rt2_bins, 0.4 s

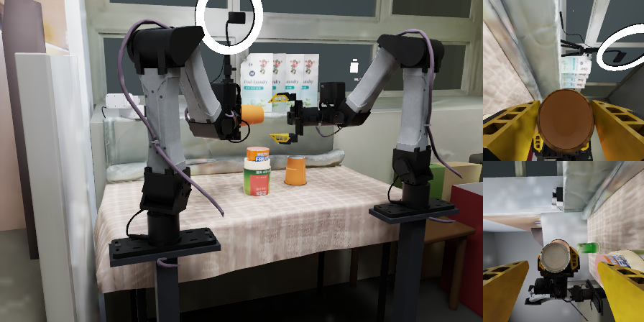R 342 -74 215, 43 90 -5, -4 -4 -100, 94. L 348 54 226, 91 -40 -1, 2 1 100, 69. Camera -745 411 353, 92 -33 -22, -33 -94 0

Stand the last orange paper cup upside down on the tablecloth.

0 128 128 128 128 128 128 1 128 128 128 128 128 128 70
